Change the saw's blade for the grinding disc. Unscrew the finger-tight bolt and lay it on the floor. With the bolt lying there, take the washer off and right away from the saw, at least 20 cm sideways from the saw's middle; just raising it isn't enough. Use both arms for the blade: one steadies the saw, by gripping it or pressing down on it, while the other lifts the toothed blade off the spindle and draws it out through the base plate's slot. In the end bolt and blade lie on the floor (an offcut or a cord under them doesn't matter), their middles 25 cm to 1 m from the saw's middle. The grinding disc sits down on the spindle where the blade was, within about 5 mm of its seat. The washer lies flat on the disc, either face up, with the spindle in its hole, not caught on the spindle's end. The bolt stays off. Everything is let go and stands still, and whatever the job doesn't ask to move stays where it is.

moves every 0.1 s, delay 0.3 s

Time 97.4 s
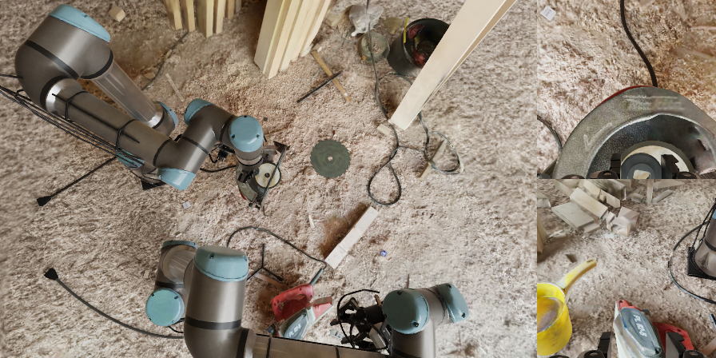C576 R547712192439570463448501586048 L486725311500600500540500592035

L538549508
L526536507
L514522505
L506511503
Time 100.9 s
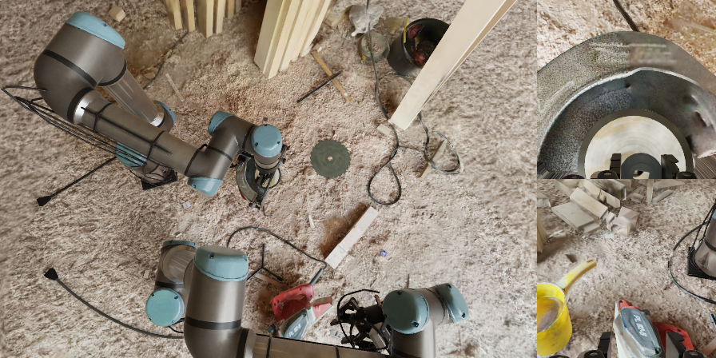C576 R547712192439570463448501586048 L498739313500600500540500592035

hold
hold
hold
L500500500500500500514
L500500500500500500511
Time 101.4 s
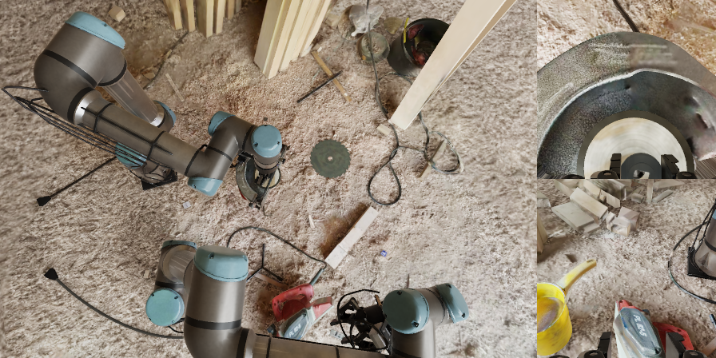C576 R547712192439570463448501586048 L498740313500600500540500592035

L501499500500500500511
L501499500500500500511
L501489500500500500510
L501479500
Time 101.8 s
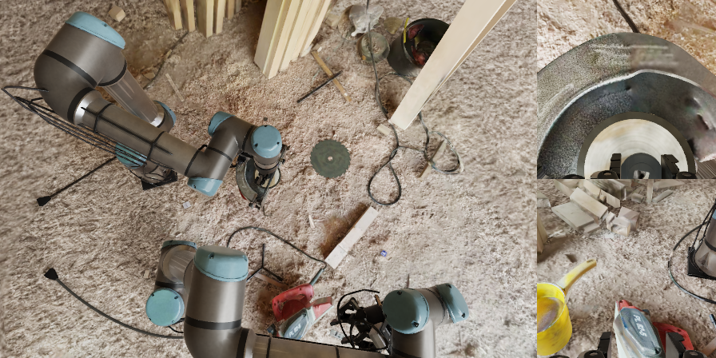C576 R547712192439570463448501586048 L498740313500600500540500592036

L501480500
L500483500
L500490500
L500494500
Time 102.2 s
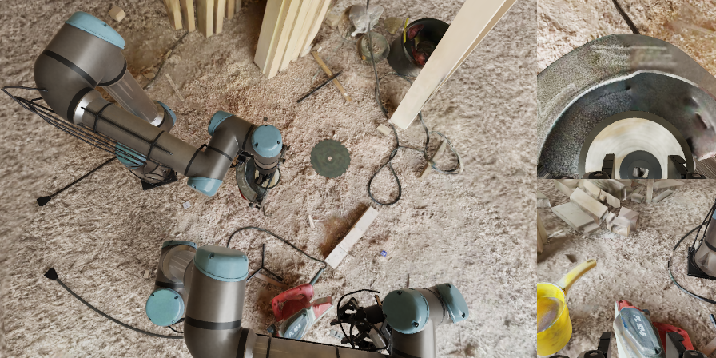C576 R547712192439570463448501586048 L498739313499600500540500592046

L500497500
hold
hold
hold
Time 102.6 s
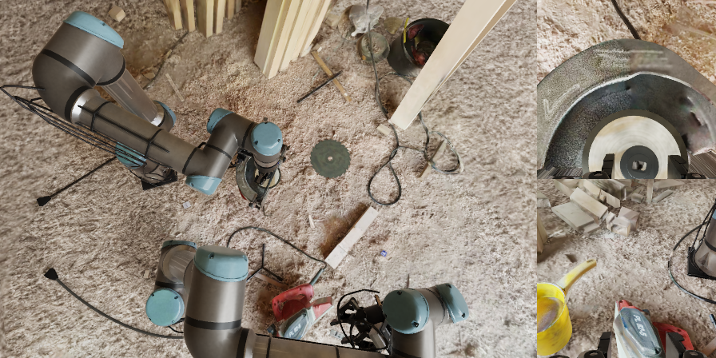C576 R547712192439570463448501586048 L498736313499600500540500592046

hold
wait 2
L496501495500504500460
L493501491500508500460
L490501487500511500460
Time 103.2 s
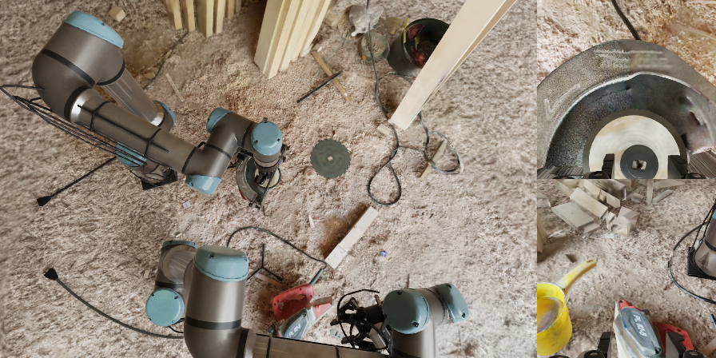C576 R547712192439570463448501586048 L498735313500600500540500592046

L488501486500512500490
L488501485500512500462
L488501486500511500477
L489502487500510500492
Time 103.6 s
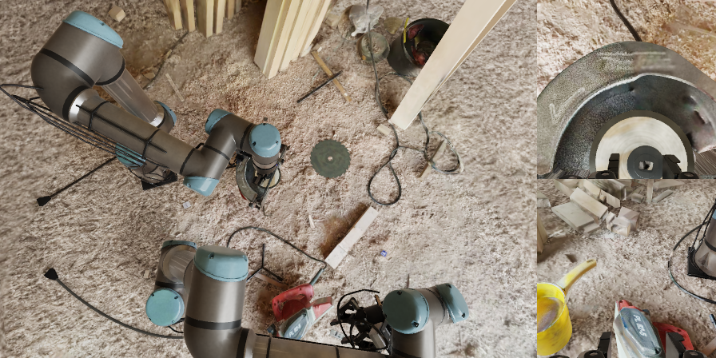C576 R547712192439570463448501586048 L497735311500600500544500590030

L490502488500510500494
L491502489500509500500
L492501490500508500500
L493501492500507500500
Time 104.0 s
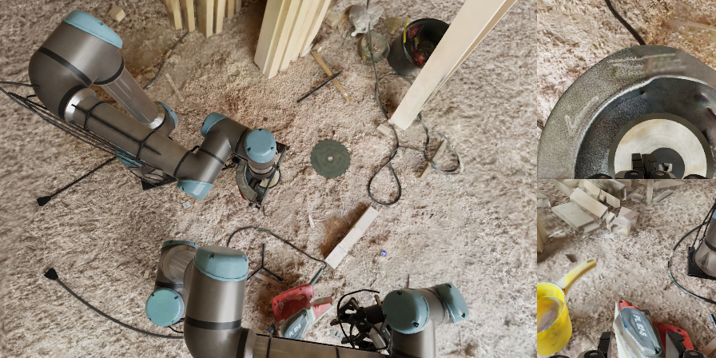C576 R547712192439570463448501586048 L494735307500600500553500585002

L494501493500506500500
L494501493500506500500
L495501494500505500500
L495501494500505500500
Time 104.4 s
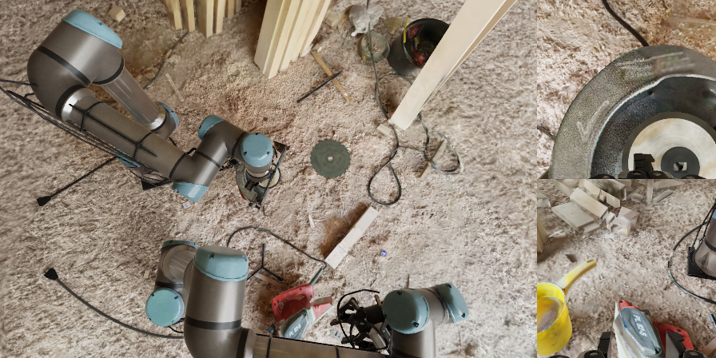C576 R547712192439570463448501586048 L492735305500600500558500581000

L495501494500504500500
L496501495500504500500
L496501495500504500500
L496502496500503500500
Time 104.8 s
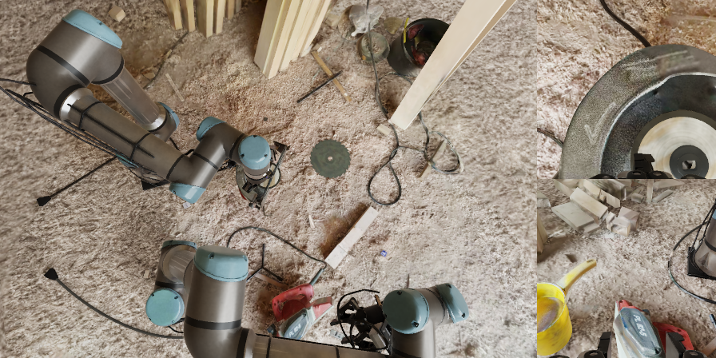C576 R547712192439570463448501586048 L491735303500600500562500579000

L496502496500503500500
L497501497
L497501497500503500500
L497501497500503500500
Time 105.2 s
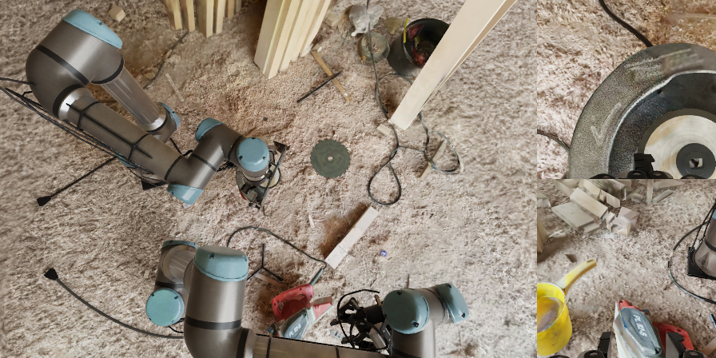C576 R547712192439570463448501586048 L490735302500600500564500577000

L497501497500503500500
L497501497500503500500
L497501497
L497501497500503500500
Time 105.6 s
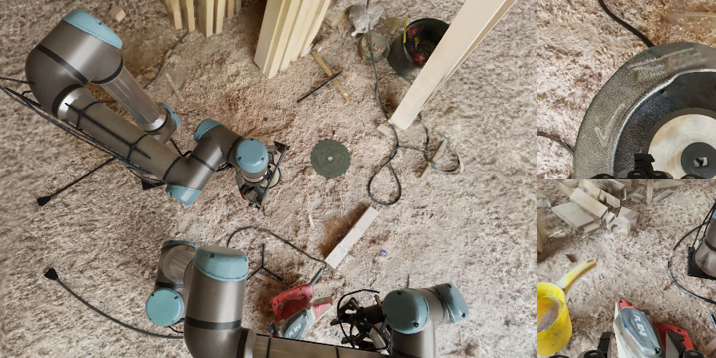C576 R547712192439570463448501586048 L489735301500600500566500576000

L497501497
L498501497
L498501498
L499501499
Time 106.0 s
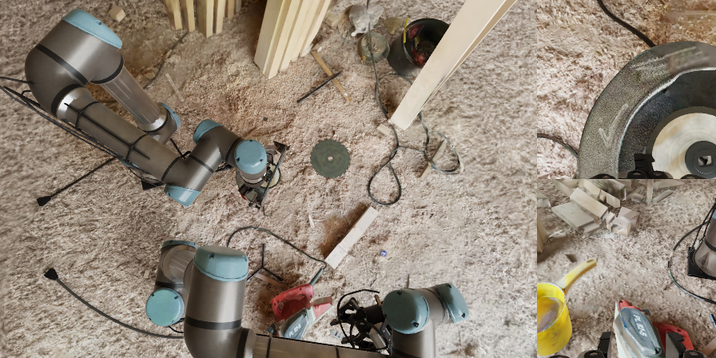C576 R547712192439570463448501586048 L489735301500600500567500574000

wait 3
L499508500500502500500
L498521501500504500500
L498528501500505500500
L498525501500505500500
L499519501501503500500
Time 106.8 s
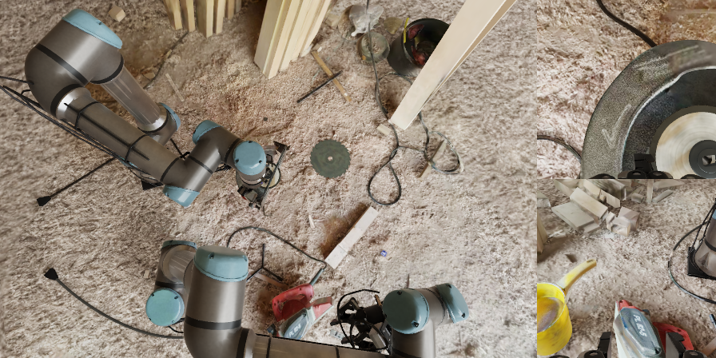C576 R547712192439570463448501586048 L488736300500600500568500573000

L499511501
L500506501
L500503501
L500502500
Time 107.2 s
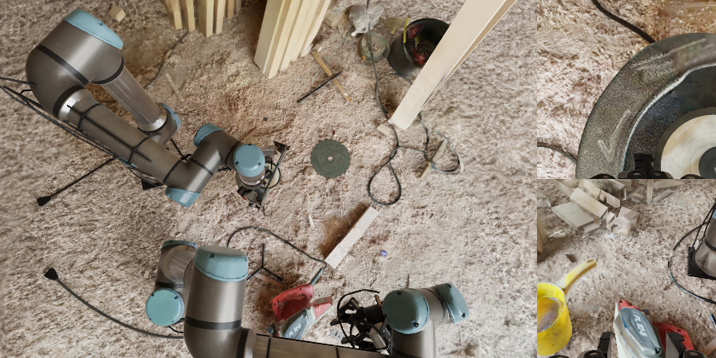C576 R547712192439570463448501586048 L488741300500600500571500570000

hold
hold
hold
hold
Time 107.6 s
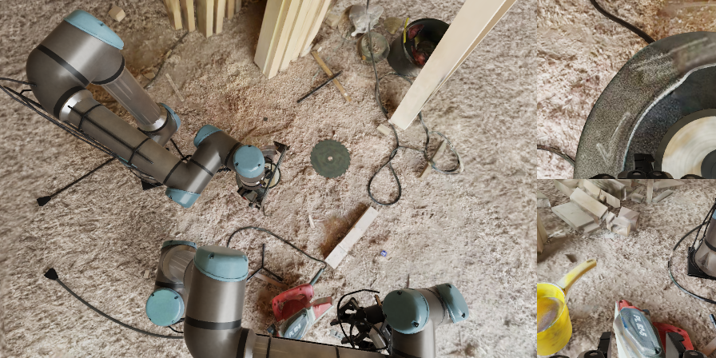C576 R547712192439570463448501586048 L488742301500600500571500570000

hold
L501500501
L501500502
L502500502
L503500503
L503500503
L504499503
L504499503
L503499503
L503499502
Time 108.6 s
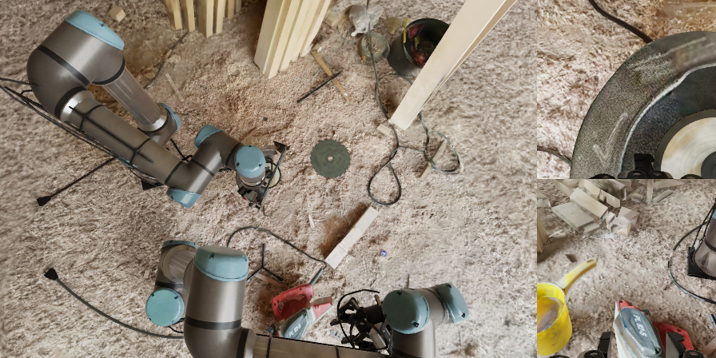C576 R547712192439570463448501586048 L488743301500600501571500570000

L502500501
hold
hold
hold
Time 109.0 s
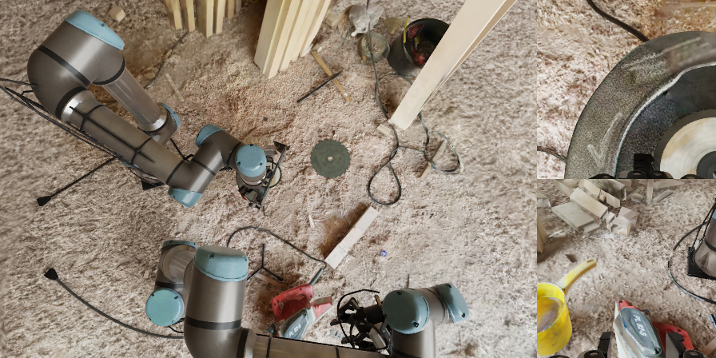C576 R547712192439570463448501586048 L489743302500600501571500570000

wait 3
L498498499
L497497498
L497497498
L497497498
L498498498
L498498499
hold
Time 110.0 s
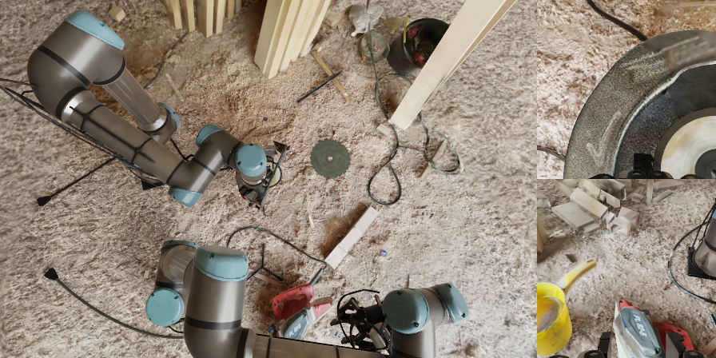C576 R547712192439570463448501586048 L489743302500600501571499570000

hold
hold
hold
hold
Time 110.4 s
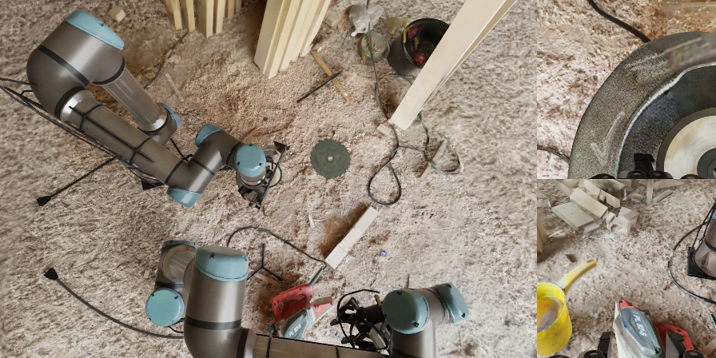C576 R547712192439570463448501586048 L488742301500600501571500570000

hold
L501481500
L501461500
L504442503
L507429506
L515424512499501500540
L522423516499500500540
L519442514500500500540
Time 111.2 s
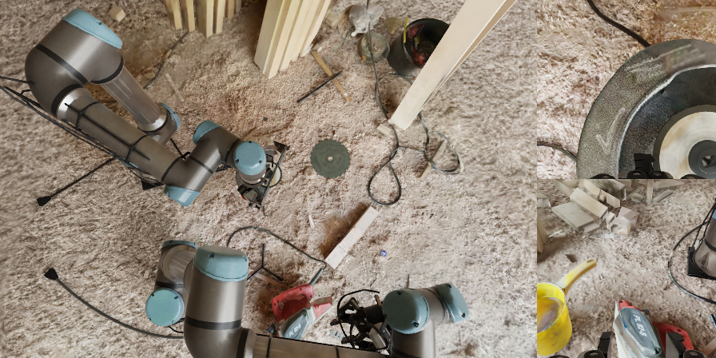C576 R547712192439570463448501586048 L489735301500600501571500570000

L515462511500500501540
L509479507500500501540
L505490504500500501540
L502496502500500500540
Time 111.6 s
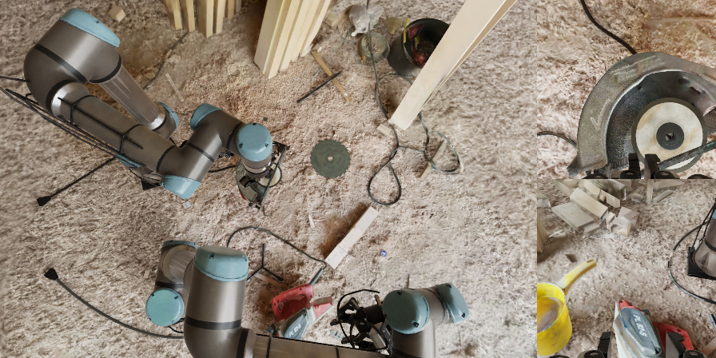C576 R547712192439570463448501586048 L493717304500600500572500570016

L501499501500500500540
L501500501500500500540
L500501501500500500532
L500501500500500500517
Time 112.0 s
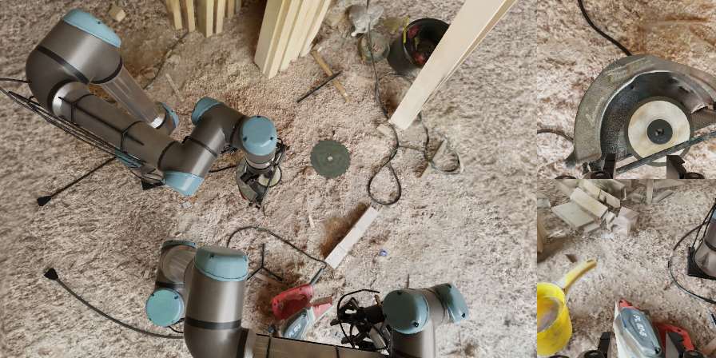C576 R547712192439570463448501586048 L494713305500600500572500570050

L500501500500500500508
L500501500500500500506
hold
hold
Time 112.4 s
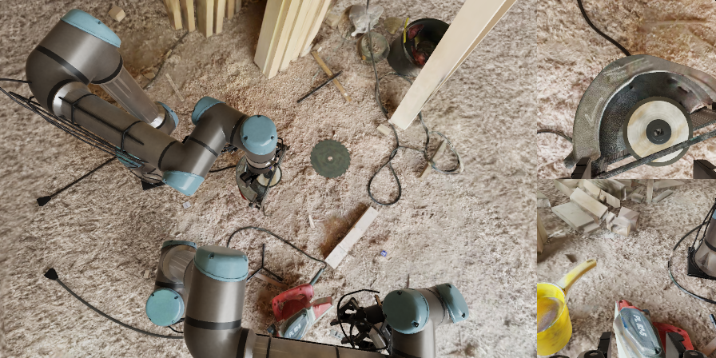C576 R547712192439570463448501586048 L494713305500600500572500570084

hold
hold
hold
hold
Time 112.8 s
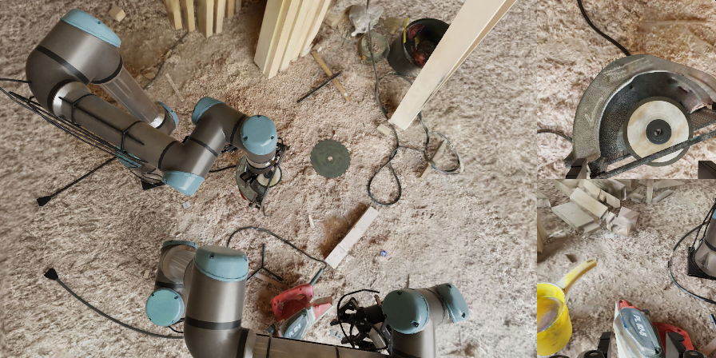C576 R547712192439570463448501586048 L494713305500600500572500570088

hold
hold
hold
hold
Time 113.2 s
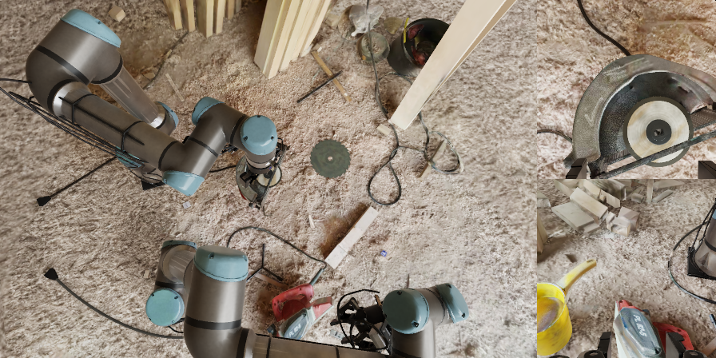C576 R547712192439570463448501586048 L494713305500600500572500570088

hold
hold
hold
hold
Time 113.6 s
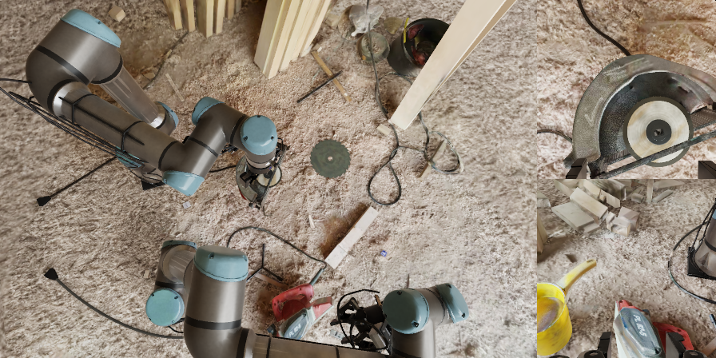C576 R547712192439570463448501586048 L494713305500600500572500570088

hold
hold
hold
hold
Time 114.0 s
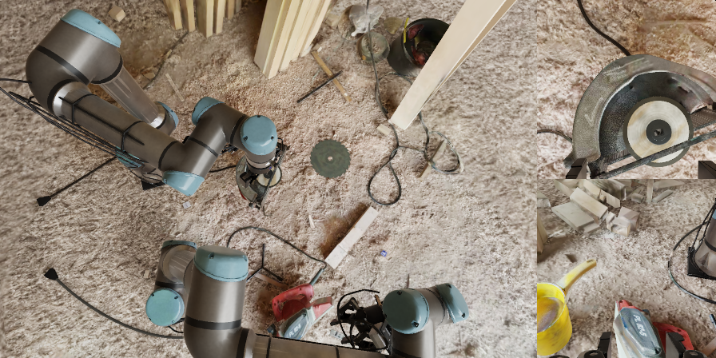C576 R547712192439570463448501586048 L494713305500600500572500570088

done
